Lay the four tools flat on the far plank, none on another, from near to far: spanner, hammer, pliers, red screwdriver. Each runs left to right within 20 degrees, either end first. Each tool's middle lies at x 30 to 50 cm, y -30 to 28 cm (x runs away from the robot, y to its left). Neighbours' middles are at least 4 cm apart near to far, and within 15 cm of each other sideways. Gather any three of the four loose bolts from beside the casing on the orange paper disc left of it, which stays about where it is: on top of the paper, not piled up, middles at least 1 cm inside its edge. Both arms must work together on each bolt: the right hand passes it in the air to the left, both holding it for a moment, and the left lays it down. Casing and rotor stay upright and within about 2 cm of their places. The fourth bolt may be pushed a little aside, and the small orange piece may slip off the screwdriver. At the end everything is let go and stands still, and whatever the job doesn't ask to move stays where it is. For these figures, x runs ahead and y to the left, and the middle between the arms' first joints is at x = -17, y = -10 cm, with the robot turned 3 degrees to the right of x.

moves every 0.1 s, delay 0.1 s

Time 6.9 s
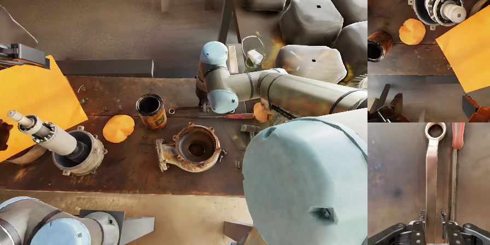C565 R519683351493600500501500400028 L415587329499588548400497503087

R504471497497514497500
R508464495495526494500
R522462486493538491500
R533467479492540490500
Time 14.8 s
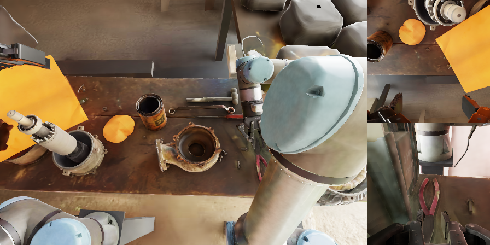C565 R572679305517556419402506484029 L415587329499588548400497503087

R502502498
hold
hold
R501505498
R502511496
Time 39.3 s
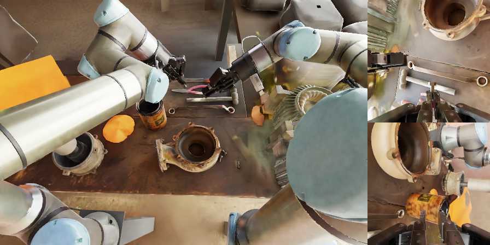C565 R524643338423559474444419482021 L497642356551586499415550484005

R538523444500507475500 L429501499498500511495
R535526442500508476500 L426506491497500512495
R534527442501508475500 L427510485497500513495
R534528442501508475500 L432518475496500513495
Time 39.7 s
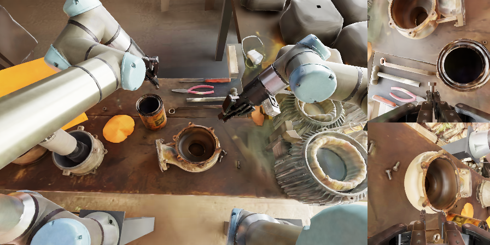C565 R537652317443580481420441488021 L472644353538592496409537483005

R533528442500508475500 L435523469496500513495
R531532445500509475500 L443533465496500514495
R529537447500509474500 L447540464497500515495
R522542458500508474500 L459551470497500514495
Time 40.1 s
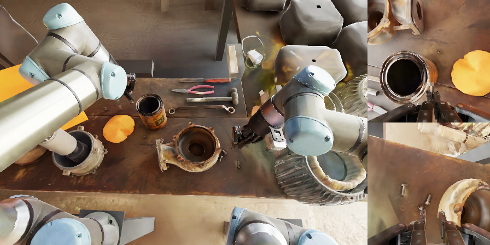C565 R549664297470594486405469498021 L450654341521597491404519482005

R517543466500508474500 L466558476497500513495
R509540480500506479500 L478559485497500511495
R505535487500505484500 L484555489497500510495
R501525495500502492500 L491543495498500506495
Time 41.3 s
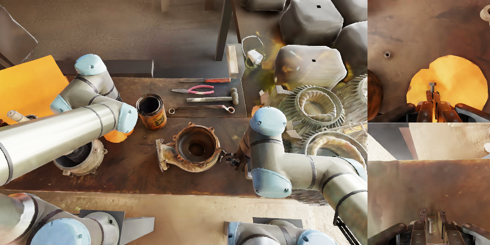C565 R553682287499599487400500507021 L438685334502599486402500481005

R500506499500501500500 L499500500500500500514
R500511499500503500500 L499500500500500500512
R500514498 L499496500500500500512
R500513498 L500493500
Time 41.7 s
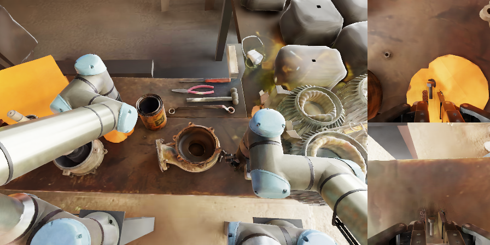C565 R553685287499599488400500509021 L438685334502599486402500481017

R500508498 L500485501
R500504499 L500480502
R500500500500500500479 L500481502
R499500500500500500479 L500487501
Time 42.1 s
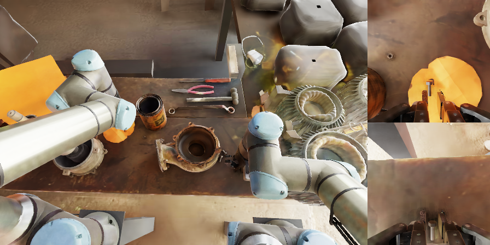C565 R553687286499599488400500509020 L438679334502599486402500481017

R500500500500500500480 L500494501
R500500500500500501488 L500497501
R500500500500500501488
R499500500500500500488
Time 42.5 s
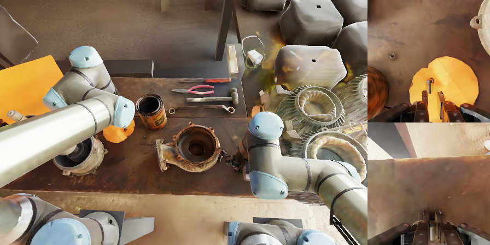C565 R553687287498599488400500509012 L438678334502599486402500481017

hold
hold
hold
hold
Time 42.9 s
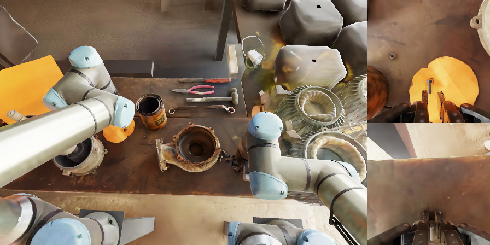C565 R553687286499599488400500509012 L438678334502599486402500481017

R501493501
R501486502
R500467506501498506490 L501492501500500499500
R499453509501497512490 L503485502501500498500
R491443524502494523490 L508466505502500493507
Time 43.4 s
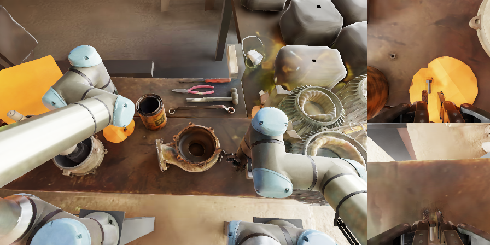C565 R553680287495599488400496508012 L438677334503599486402500481017

R483444535503493529490 L513453507503500488507
R473453549503492530490 L524440511504501483506
R469461554503493526490 L533438514504501482500
R465470558502493525490 L547443517505501481500
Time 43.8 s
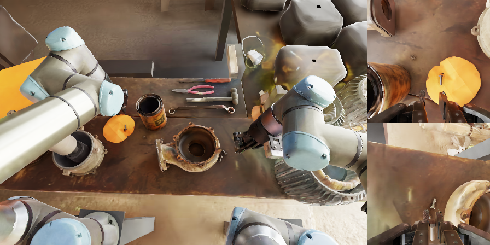C565 R545659303460591489409460498012 L446656338521597491403519483024

R464472558503493526490 L554449519505500481500
R463474559502493526490 L562460520505500481500
R463474559502493526490 L565464521504500482500
R461475559502493525490 L569472520504501483500
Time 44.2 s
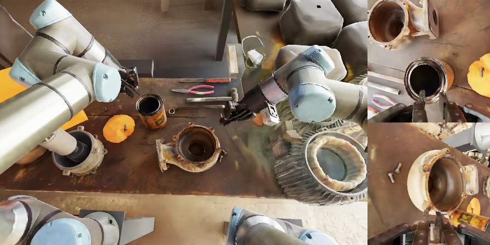C565 R531649325434574486427433489012 L467640346543590497411543485024

R461476558502494524490 L570475520504501484500
R459481549502494523490 L567486517504501484500
R458486541502494524490 L563495515503500484500
R461494524502494523490 L550507509503500486500
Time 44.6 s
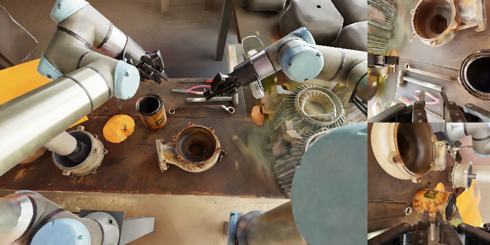C565 R517642343416551482452414482012 L491633353561579501422561488024

R465499513502495521490 L540514505502501488500
R476503502502497513490 L524516501502501492500
R484504500501498506490 L515513500500501496500
R493503499 L506508499
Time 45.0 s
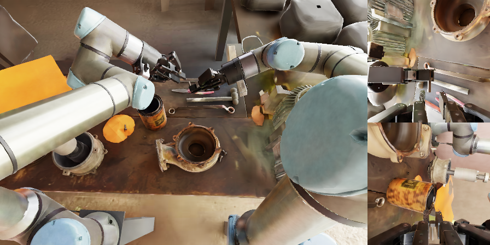C565 R507642347409534479470407478012 L502637354570571503429570491024

R497502499 L503504499
L501501499
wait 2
L506506499
L511512499
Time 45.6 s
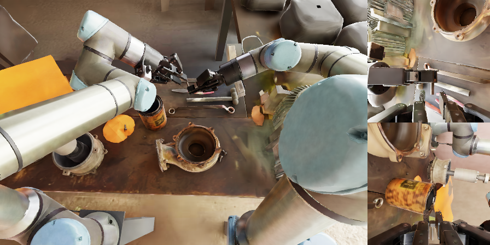C565 R506642346409534478470407479012 L503638354570572503429570490024

L513515499
L511513500
L506508500500499500476
L503504500500500500476
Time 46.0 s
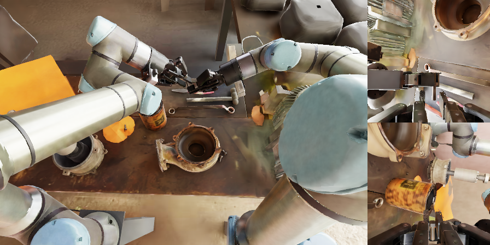C565 R506642346409534478470407479012 L507642354570571503429570490021

L500502499500500500478
L502500499500501499492
L501500499500500499492
L501499499500500499492
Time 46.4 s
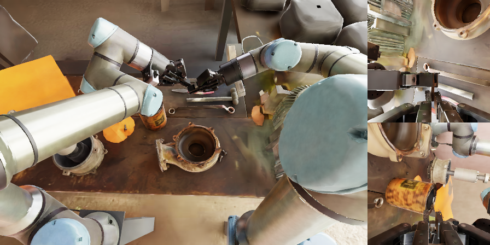C565 R506642347409534478470407478012 L507643354570571503429570490008

hold
hold
hold
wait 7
R499500499500500500514
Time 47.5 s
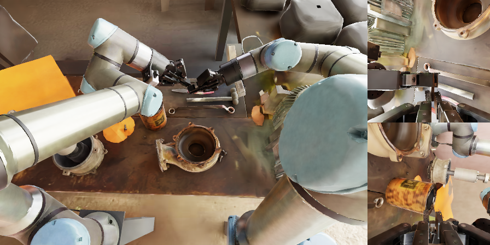C565 R506642347409534478470407479012 L507643354570571503429570490008

R499500499500500500509
R505498498500500500509
R511496498
R528496492505495492500 L494499503499500503492
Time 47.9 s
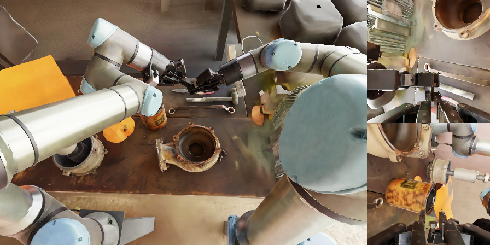C565 R508642346409534478470407479021 L507642354570571503429570490008

R539497487509491484500 L488498506498500506492
R549506472513487477500 L466497508497500509492
R549515461513486476500 L448498506496500510492
R545525450513486477500 L430500502495501512492
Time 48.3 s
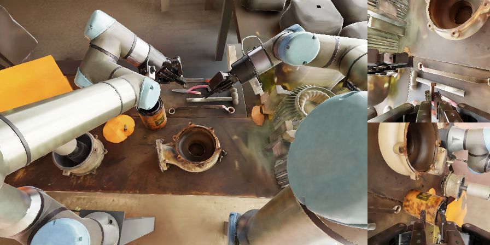C565 R523644337423558472454420462021 L497642356563577500423563488008

R540529448512487478500 L425501498494501514492
R536533446512488479500 L423506489494501516492
R535534447512488479500 L424510482494500516492
R532539449512487478500 L429517472494500516492
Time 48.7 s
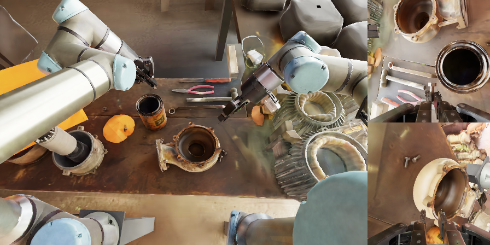C565 R537655318447580472443442442021 L470644352548588493413546484008

R529542452512487477500 L431521467493500515492
R520546461513486476500 L436529462493501516492
R513546470513487477500 L439533462493501517492
R503541483510489482500 L449546466493501517492
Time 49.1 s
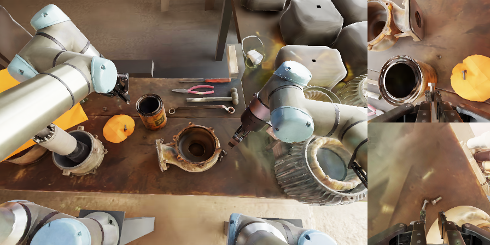C565 R546672303477595480441470425021 L446653339529594484405526482008

R499534490507492486500 L457555472493500517492
R496523496504496493500 L470560481494500515492
R497516496502499497500 L478557487495501513492
R498507498 L488547493496501509492
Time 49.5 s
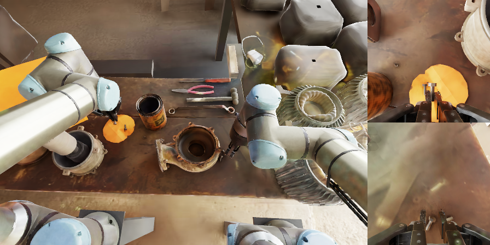C565 R545681301490599486444483419021 L433673331510597477402506481008

R499503499 L492539495497500507492
L496526498498500503492
L497519498
L498509499
